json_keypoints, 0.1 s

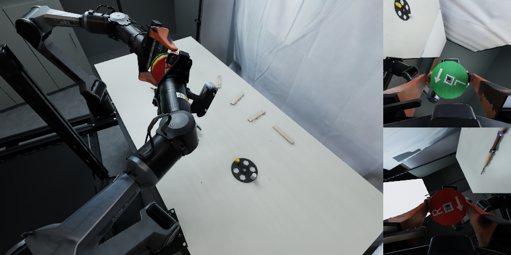R 184 -53 392, 38 92 -13, -43 4 -90, 81. L 188 -24 391, 17 -98 -12, 42 -4 91, 98. Camera 14 -423 688, 33 51 -79, 84 -54 1
{"right": {"points": [139.1, -163.3, 407.8, 206.1, -55.5, 437.4, 162.6, -51.1, 345.8]}, "left": {"points": [167.8, 93.4, 405.7, 212.2, -26.7, 444.3, 163.1, -21.4, 337.3]}}

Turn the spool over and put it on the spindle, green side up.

{"right": {"points": [139.2, -163.3, 407.8, 197.4, -54.6, 419.0, 171.3, -52.0, 364.3]}, "left": {"points": [167.8, 93.3, 405.9, 211.4, -26.7, 443.1, 163.7, -21.6, 339.0]}}
